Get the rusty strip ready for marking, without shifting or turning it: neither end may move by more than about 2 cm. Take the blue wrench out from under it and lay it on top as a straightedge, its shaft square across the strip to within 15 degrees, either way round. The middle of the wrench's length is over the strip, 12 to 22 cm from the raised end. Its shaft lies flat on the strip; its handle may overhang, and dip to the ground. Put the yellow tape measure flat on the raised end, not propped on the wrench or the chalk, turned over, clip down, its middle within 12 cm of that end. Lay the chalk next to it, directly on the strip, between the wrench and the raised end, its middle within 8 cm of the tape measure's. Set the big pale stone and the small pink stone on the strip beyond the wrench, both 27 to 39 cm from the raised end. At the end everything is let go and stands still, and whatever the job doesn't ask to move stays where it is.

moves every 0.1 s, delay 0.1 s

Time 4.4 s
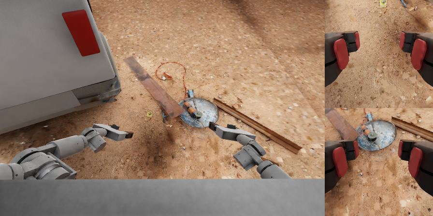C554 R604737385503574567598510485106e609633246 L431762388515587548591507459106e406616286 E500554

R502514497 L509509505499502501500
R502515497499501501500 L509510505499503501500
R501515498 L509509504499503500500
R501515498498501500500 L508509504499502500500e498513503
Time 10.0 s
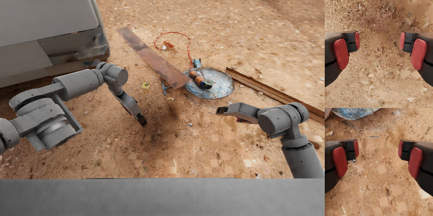C554 R599689369500584554594518472106e610632252 L463711379516598513566499425106e422579303 E500554

R501505500 L503502504
R501502500 L502500504
R501502500 L501499505
R502502500 L501498505
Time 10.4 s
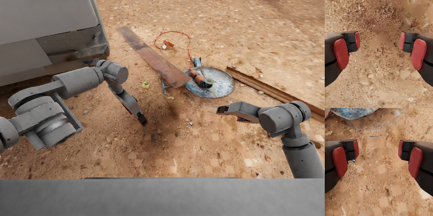C554 R599686372501584554594518470106e608629255 L463707383517598513565499424106e421575308 E500554

L501498504
L501498504
L500500503
L500500503
L501499503
L501499503
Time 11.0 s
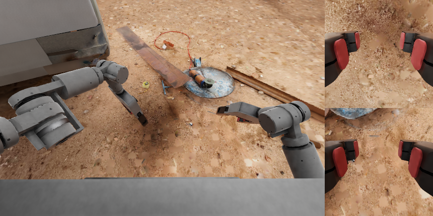C554 R599686371501584554594518470106e608629255 L463707383517598513565499424106e421575308 E500554

L500499503
L500500503
L500500503
L500500502
L500499502
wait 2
L501497502e498501501
L503487503500500499500e494501502
L505477504e488501503
L504468504e483501504
L501464501e481501504
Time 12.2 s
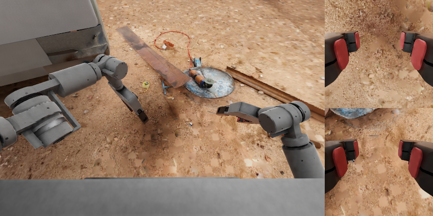C554 R599686371501584554594518470106e608629255 L466698385518597513564498424106e417576309 E500554

L497463499e480500504
L495467497e483499503
L494474496e487499502
L495484497e493499501
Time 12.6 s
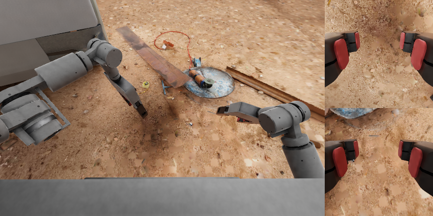C554 R599686371501584554594518470106e608629255 L464685385518598513564499423106e410576310 E500554

L497494499e499499500
hold
hold
hold
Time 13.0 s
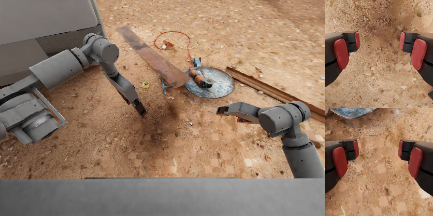C554 R599686371501584554594518470106e609629255 L464682384518597513564498424106e408576311 E500554

hold
B505500496
B510501491
B515501488
B518501486
B520502484
B520502483
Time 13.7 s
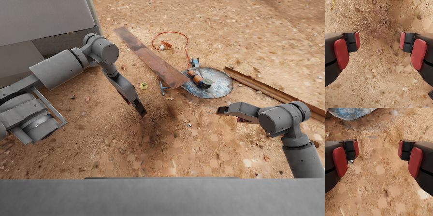C554 R597688375501584554594518471106e607631258 L462684387518597513565498424106e407578314 E500554

B520503483
B520503483
B520503483
B520503483
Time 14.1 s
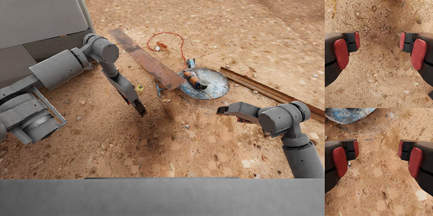C553 R599687375500584554594518471106e609630259 L463683387518597513565498424106e408577313 E500554

B520502483
B520502483
B520502483
B520503482
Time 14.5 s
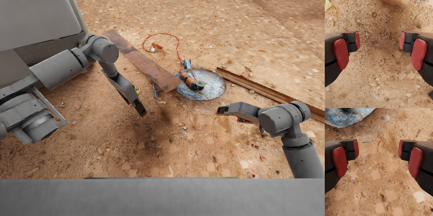C554 R599685376500584554594518471106e610628260 L464681388518597513565498424106e409575314 E500554

B520503482
B520503483
B520503483
B520502483
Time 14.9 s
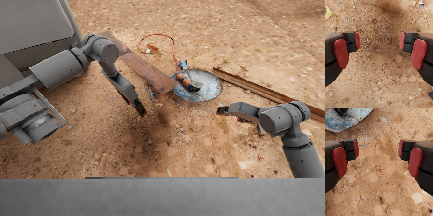C553 R603683371500584554594518472106e614626254 L467679381518597513566498425106e413573307 E500554

B520502483
B520502483
B520502482
B520502482
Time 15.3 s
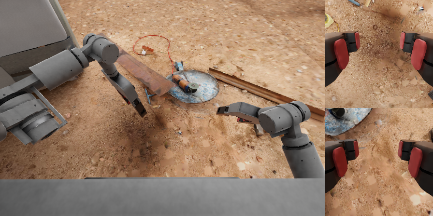C554 R598684373500584554594518472106e609627257 L463680384518597513565498424106e408574310 E500554

B520502482
B520502483
B520501483
B520501483
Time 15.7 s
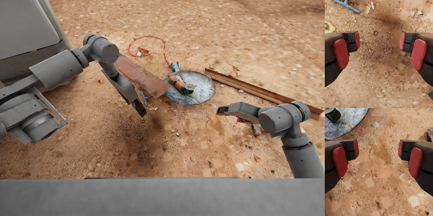C553 R598686374500584554594518471106e609629258 L463682386518597513565498424106e408576312 E500554

B520501483
B520501483
B520501483
B520501482
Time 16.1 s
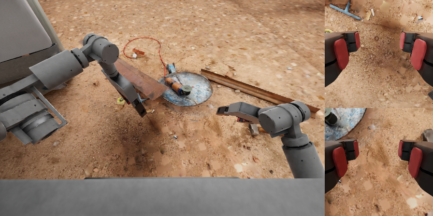C553 R596687375501584554594518471106e606630259 L460683387518597513565498424106e405577314 E500554

B520500483
B521500482
B521500483
B521501482
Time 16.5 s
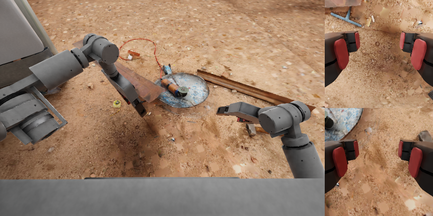C553 R597686375500584554594518471106e608629259 L462681387518597513565498424106e407576313 E500554

B520501482
B520501482
B520501482
B520501483
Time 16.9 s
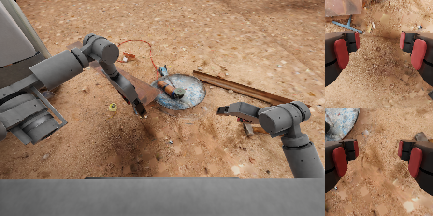C554 R599688373500584554594518471106e610631257 L463684384518597513565498424106e408578310 E500554

B520501483
B520501483
B521501483
B521501483
